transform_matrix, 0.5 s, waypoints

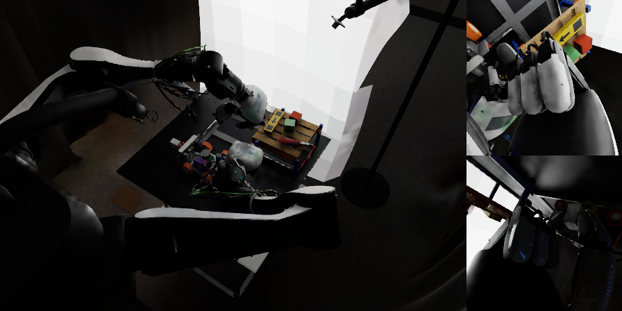R 388 -82 47, 14 68 -72, -98 1 -18, 17, tips 37 92 69, 37 50 73, 23 74 6, 39 72 -7, 54 70 -19. L 469 -26 150, -38 23 -90, 56 -71 -42, 41, tips 35 -107 75, 36 -40 78, 19 -74 13, 34 -73 -1, 49 -73 -14. Camera -164 -429 899, 55 34 -77, 53 -85 0
right matrix: 0.112 -0.984 0.135 0.388 -0.734 0.010 0.679 -0.082 -0.670 -0.175 -0.721 0.047; gripper: 0.017; thumb: 0.037 0.092 0.069; index: 0.037 0.050 0.073; middle: 0.023 0.074 0.006; ring: 0.039 0.072 -0.007; little: 0.054 0.070 -0.019
left matrix: 0.735 0.560 -0.382 0.469 0.662 -0.714 0.227 -0.026 -0.145 -0.420 -0.896 0.150; gripper: 0.041; thumb: 0.035 -0.107 0.075; index: 0.036 -0.040 0.078; middle: 0.019 -0.074 0.013; ring: 0.034 -0.073 -0.001; little: 0.049 -0.073 -0.014

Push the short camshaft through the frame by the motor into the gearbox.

right matrix: 0.116 -0.984 0.137 0.387 -0.731 0.009 0.683 -0.083 -0.673 -0.179 -0.718 0.047; gripper: 0.032; thumb: 0.036 0.096 0.070; index: 0.037 0.047 0.074
left matrix: 0.734 0.561 -0.383 0.469 0.663 -0.714 0.226 -0.026 -0.146 -0.420 -0.896 0.150; gripper: 0.047; little: 0.048 -0.073 -0.014
